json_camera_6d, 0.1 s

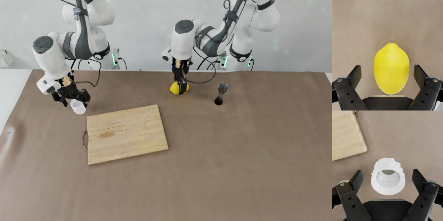R -406 -22 1031, 1 59 81, -100 -3 3, 87. L 62 -115 1110, -1 57 82, -22 -80 55, 88. Camera 883, 1 -58 -81
{"right": {"position": [-0.406, -0.022, 1.031], "rotation": [-0.042, 0.810, -0.585, -0.999, -0.028, 0.034], "gripper": 0.087}, "left": {"position": [0.062, -0.115, 1.110], "rotation": [-0.976, 0.175, -0.133, -0.220, -0.804, 0.552], "gripper": 0.088}}

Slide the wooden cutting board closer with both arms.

{"right": {"position": [-0.390, -0.003, 0.987], "rotation": [-0.055, 0.809, -0.586, -0.998, -0.053, 0.020], "gripper": 0.087}, "left": {"position": [0.050, -0.104, 1.044], "rotation": [-0.992, 0.094, -0.078, -0.122, -0.808, 0.576], "gripper": 0.088}}
